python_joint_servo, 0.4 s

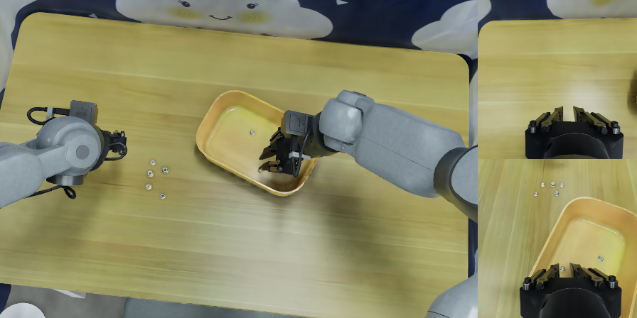R joints 33 66 -112 76 67 -4 -32, 502 -45 52, -2 44 -90, 100 6 0, 21. L joints -16 -34 78 -99 -121 22 -46, 514 251 92, 42 -1 -91, 0 -100 0, 20. Camera 114 -41 1333, 29 3 -96, 11 -99 0
right.servo_j([0.568, 1.143, -1.960, 1.326, 1.173, -0.073, -0.566])
right.gripper.move(0.021)
left.servo_j([-0.282, -0.594, 1.359, -1.730, -2.117, 0.392, -0.803])
left.gripper.move(0.020)

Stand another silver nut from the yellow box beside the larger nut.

right.servo_j([0.541, 1.155, -1.969, 1.298, 1.150, -0.044, -0.570])
left.gripper.move(0.021)
